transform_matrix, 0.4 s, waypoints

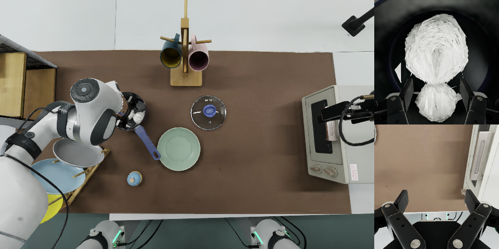R 519 -413 322, -13 -2 -99, -2 -100 2, 88. L 592 252 36, 0 0 -100, 91 -42 0, 66. Camera 458 -4 749, 12 0 -99, -1 -100 0
right matrix: 0.991 -0.020 -0.133 0.519 -0.023 -1.000 -0.017 -0.413 -0.133 0.020 -0.991 0.322; gripper: 0.088
left matrix: 0.419 0.908 -0.001 0.592 0.908 -0.419 0.002 0.252 0.002 -0.002 -1.000 0.036; gripper: 0.066

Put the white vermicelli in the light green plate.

left matrix: 0.417 0.909 -0.001 0.592 0.909 -0.417 0.001 0.252 0.000 -0.001 -1.000 0.021
